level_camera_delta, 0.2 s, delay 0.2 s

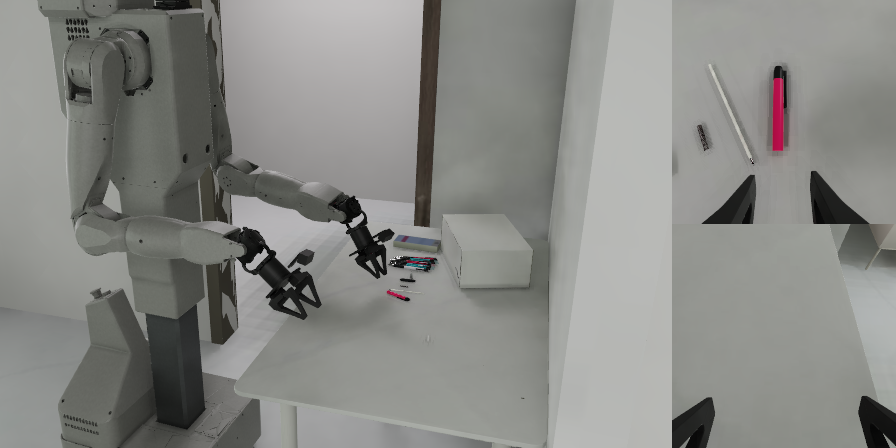R -63 720 1392, 71 61 -35, -35 -12 -93, 89. L 132 808 1790, 46 79 -40, -66 0 -75, 33. Base. Camera 869, 0 34 94, 100 0 0

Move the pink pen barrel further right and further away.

L526519498501500500501 B500500500
